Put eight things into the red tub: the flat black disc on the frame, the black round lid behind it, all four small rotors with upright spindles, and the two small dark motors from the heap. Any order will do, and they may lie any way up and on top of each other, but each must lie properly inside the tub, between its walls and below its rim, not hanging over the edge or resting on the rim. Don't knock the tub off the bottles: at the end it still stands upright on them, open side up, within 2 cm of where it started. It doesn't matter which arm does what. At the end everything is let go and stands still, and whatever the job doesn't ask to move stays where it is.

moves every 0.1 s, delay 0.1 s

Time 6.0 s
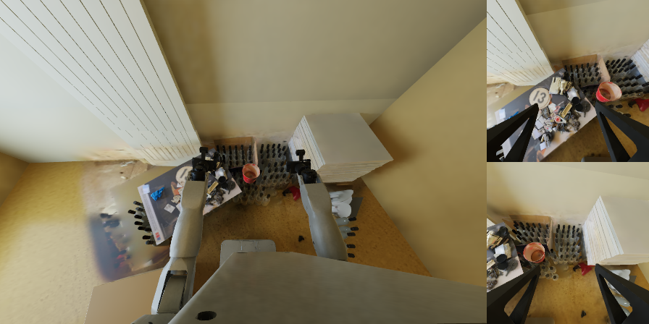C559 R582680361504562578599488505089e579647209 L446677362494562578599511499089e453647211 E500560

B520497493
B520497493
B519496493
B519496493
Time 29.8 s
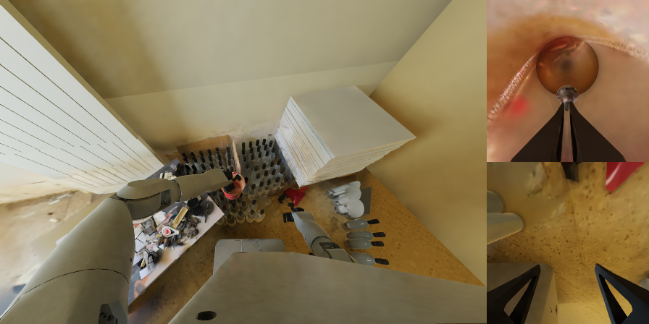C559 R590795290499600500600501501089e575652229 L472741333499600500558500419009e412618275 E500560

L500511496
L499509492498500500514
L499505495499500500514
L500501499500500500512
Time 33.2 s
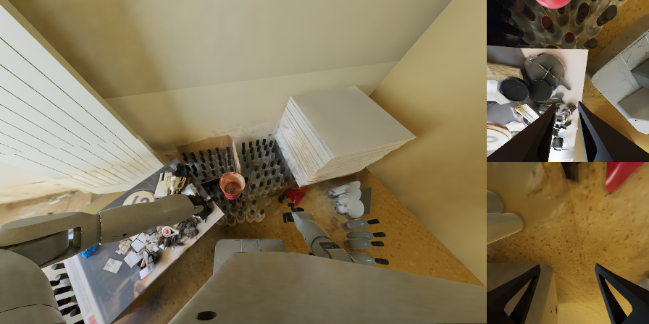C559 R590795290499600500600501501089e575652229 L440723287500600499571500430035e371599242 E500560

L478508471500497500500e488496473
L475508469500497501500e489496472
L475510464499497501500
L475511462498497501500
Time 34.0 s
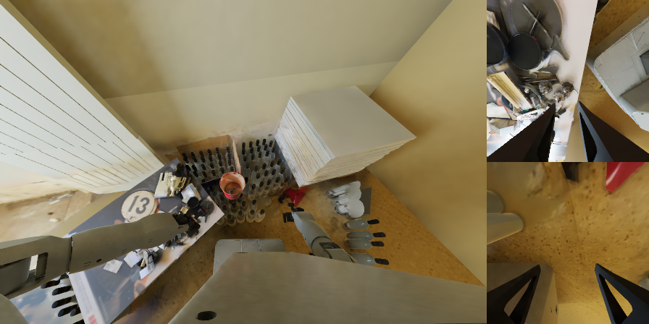C559 R590795290499600500600501501089e575652229 L426727269500600500576500435035e364594228 E500560

L490508482
L492512484
L497512493
L498512498
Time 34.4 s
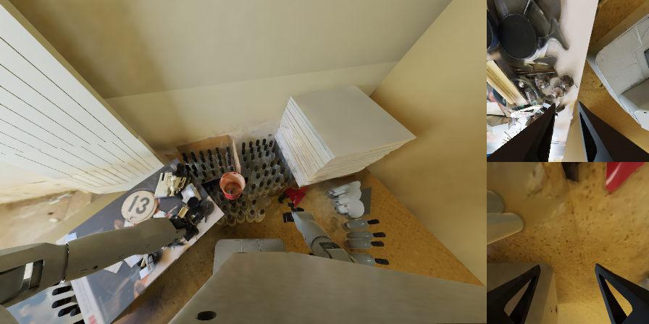C559 R590795290499600500600501501089e575652229 L422730264498600499577500436035e363595224 E500560

L501510498
L501509497
L500509496
L499509497
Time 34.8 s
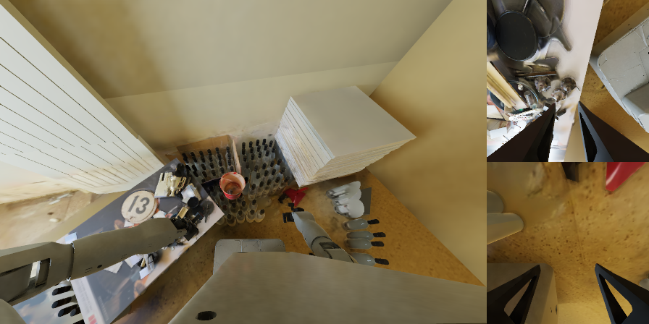C559 R590795290499600500600501501089e575652229 L421733265499600500577501436035e364597225 E500560

L500509496
L500506496
L501503497e501504495
L501502498e500503495
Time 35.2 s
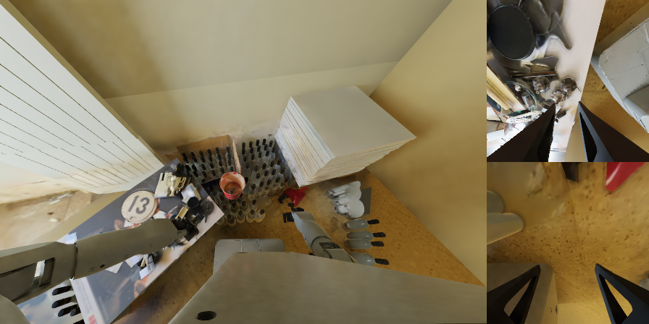C559 R590795290499600500600501501089e575652229 L421735264499600500577501436035e365598225 E500560

L501503495
L500502496
L500502498
hold
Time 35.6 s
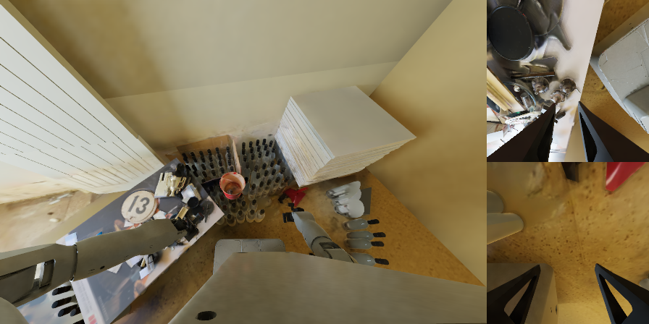C559 R590795290499600500600501501089e575652229 L421736264499600500577501436035e365598224 E500560

hold
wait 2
L500509499501500499500
L500515499
L499516499
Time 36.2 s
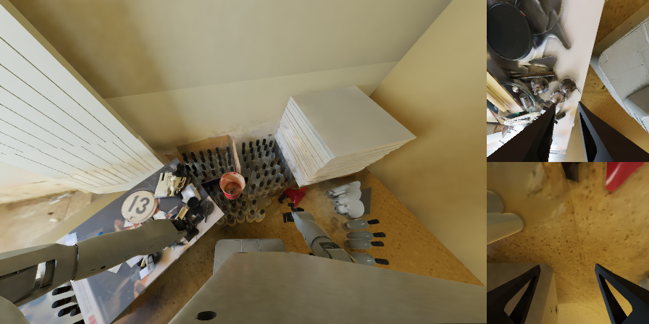C559 R590795290499600500600501501089e575652229 L421737264499600500577501436035e365599224 E500560

L501513498
L501511499
L500510499
L501509499
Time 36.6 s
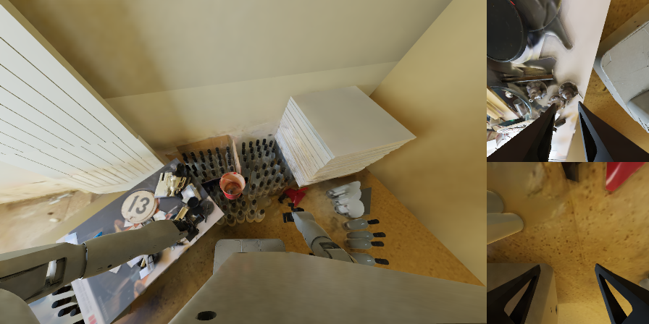C559 R590795290499600500600501501089e575652229 L421742264500600500577501436035e367602225 E500560

L501508499
L501507499
L500507499
L500505498
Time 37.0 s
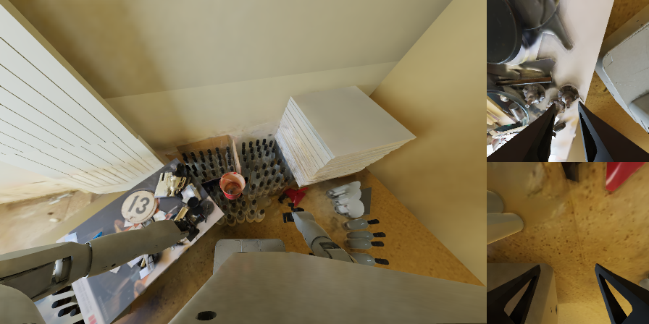C559 R590795290499600500600501501089e575652229 L421745264500600500577501436035e368604225 E500560

L500503498
hold
hold
hold
L500501500500500500465
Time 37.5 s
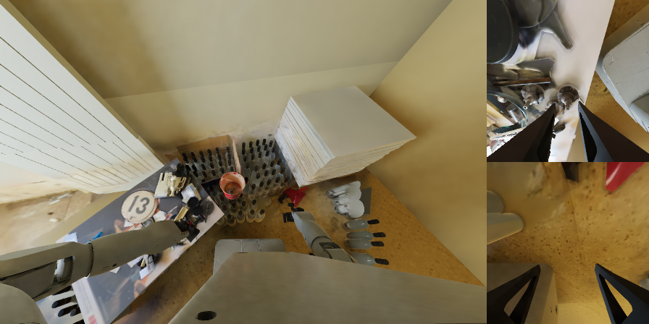C559 R590795290499600500600501501089e575652229 L421745264500600500577500436035e369604225 E500560

L500501500500499500465
L500501500500499500480
L500501500500500500493
L500501500500500500493
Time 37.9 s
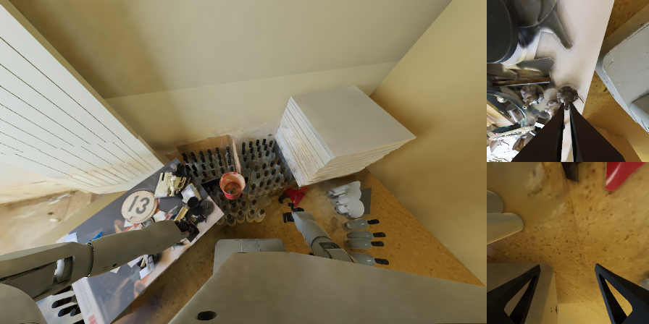C559 R590795290499600500600501501089e575652229 L421745263500600500577500436008e368603225 E500560

L500501500500500500492
L501479501
L502458502
L506457509499502499492
L505469523501503499493
L512480531501504498492
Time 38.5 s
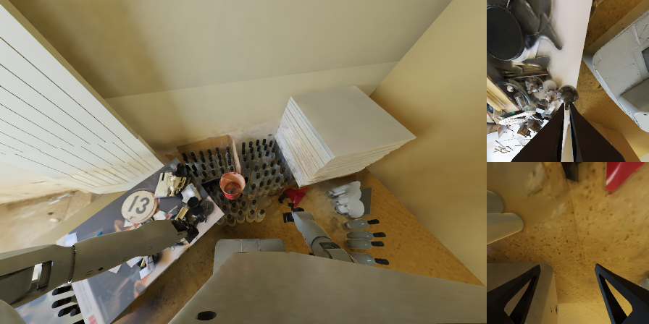C559 R590795290499600500600501501089e575652229 L423733263501600498576498436008e365598224 E500560

L523484529500505496493
L525485529499505496493
L523486530500505497493
L522485532500505497493
